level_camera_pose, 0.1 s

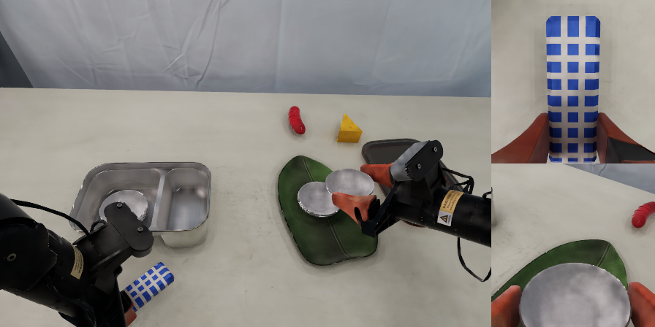R 185 400 357, -64 39 66, 71 -1 70, 77. L -156 436 173, 16 98 14, 69 -1 -72, 33. Camera 485, 1 70 71, 100 -2 0
R546600339436539566571499570077 L461609293516598514569499428033

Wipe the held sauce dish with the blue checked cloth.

R546603338436542564571500570065 L461609293516598514569499428020
